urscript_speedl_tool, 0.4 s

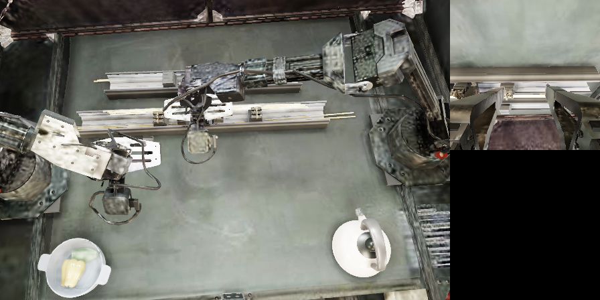R -61 790 377, 1 100 4, 100 -1 5, 52. L -202 716 283, -2 89 45, -100 0 -3, 53. Camera 831, 0 93 36, 100 0 0

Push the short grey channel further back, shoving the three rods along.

speedl(in_tool([0.004, 0.003, -0.117, 0.00, 0.00, 0.01]), a=5) # right
rq_move(1) # right
speedl(in_tool([0.000, 0.000, 0.000, 0.00, 0.00, 0.00]), a=5) # left
rq_move(1) # left
